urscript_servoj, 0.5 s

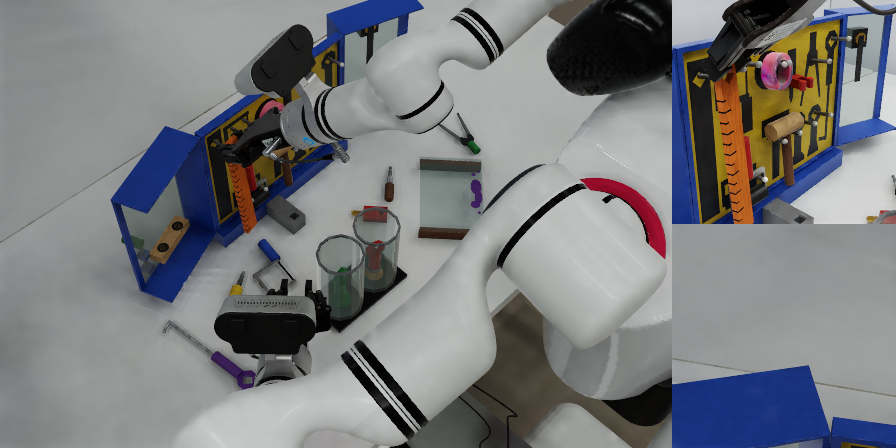R joints 105 118 -157 -50 44 59 94, 483 145 220, 72 18 -67, 24 -97 0, 22. L joints -10 -65 167 81 -44 44 -7, 302 211 150, 62 -66 -42, -73 -69 0, 22. Camera -146 582 1050, 43 -42 -80, -70 -72 0
servoj([1.8412, 2.0518, -2.7485, -0.8808, 0.7723, 1.0227, 1.6471]) # right
rq_move(168) # right
servoj([-0.1766, -1.1368, 2.9223, 1.4159, -0.7655, 0.7750, -0.1253]) # left
rq_move(165) # left

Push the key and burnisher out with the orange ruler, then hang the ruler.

servoj([1.8435, 2.0695, -2.7392, -0.8203, 0.7893, 0.9919, 1.6092]) # right
rq_move(255) # right
rq_move(164) # left
